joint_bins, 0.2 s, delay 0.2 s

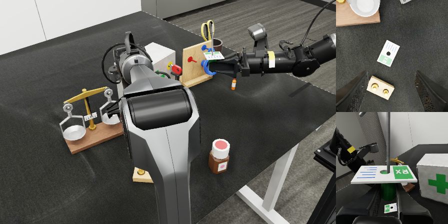R joints 36 74 -32 -22 -37 29, 310 -76 271, 69 72 -7, 68 -68 -26, 20. L joints -21 102 -82 -5 55 -8, 376 128 162, 25 -21 -94, -28 -95 14, 66. Camera -143 470 685, 59 -50 -64, -65 -76 -1

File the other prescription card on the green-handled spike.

128 128 128 127 128 128 16 127 136 129 132 127 152 158
